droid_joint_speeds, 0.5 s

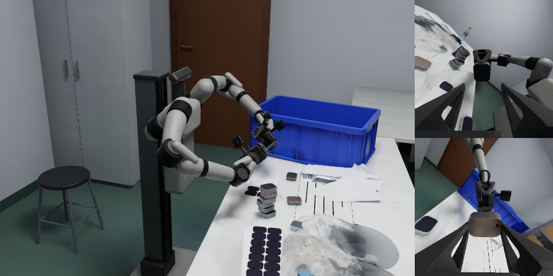R joints -41 64 -62 -115 11 -48 -19, 391 2 188, 1 100 -1, 72 0 69, 57. L joints -50 82 -65 -119 92 14 -62, 390 81 195, 1 -100 0, -70 -1 71, 71. Torso joints 480. Base. Camera 743 -1685 871, -31 89 -34, 95 33 0

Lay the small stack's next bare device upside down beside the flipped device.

[0.04, 0.00, 0.07, -0.03, 0.01, 0.01, -0.03, 0.82, 0.00, 0.00, 0.00, 0.00, 0.00, 0.00, 0.00, 0.20, 0.000, 0.000, 0.000, 0.000]
